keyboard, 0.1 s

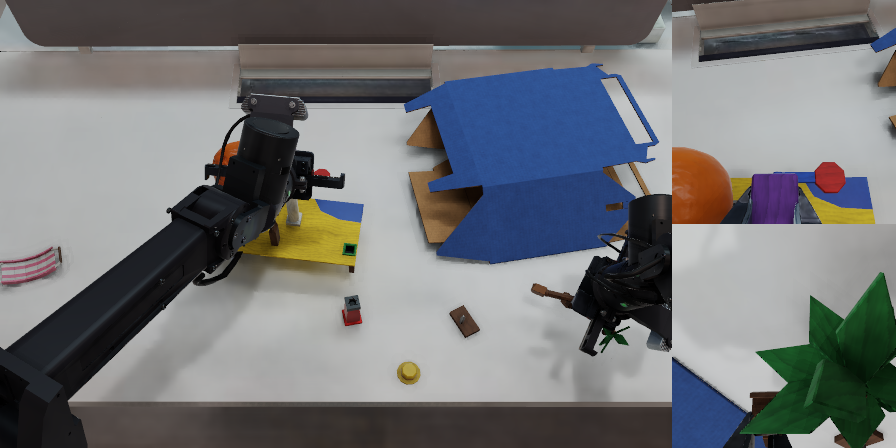R 331 787 373, -13 95 29, -49 19 -85, 11. L -70 658 516, 13 58 81, 99 -2 -14, 22. Camera 867, -1 85 53, 100 1 0

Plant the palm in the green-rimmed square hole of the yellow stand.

R> a8 r4 s1 i2 q3 l2 x11 L> a6 s2 e3 x22
